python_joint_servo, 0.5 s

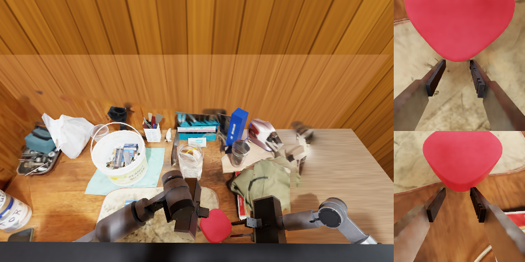R joints 106 -59 -123 -97 67 68 -55, 330 -136 40, 9 65 -76, 99 -15 -1, 35. L joints -99 -109 155 -89 -7 99 29, 355 -9 46, -2 -22 -98, -99 13 0, 35. Torso joints 646. Base. Head 0 48. Camera 145 1 760, 67 0 -74, 0 -100 1
right.servo_j([1.854, -1.030, -2.150, -1.693, 1.174, 1.192, -0.959])
right.gripper.move(0.035)
left.servo_j([-1.732, -1.909, 2.712, -1.555, -0.118, 1.736, 0.502])
left.gripper.move(0.035)
torso.move(0.646)
base.move(0.000, 0.000, 0.000)
head.move(0.000, 0.839)

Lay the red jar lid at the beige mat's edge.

right.servo_j([1.841, -1.040, -2.168, -1.640, 1.176, 1.145, -1.008])
right.gripper.move(0.034)
left.servo_j([-1.670, -1.944, 2.659, -1.512, -0.041, 1.700, 0.572])
base.move(0.000, 0.000, 0.001)
head.move(0.000, 0.837)
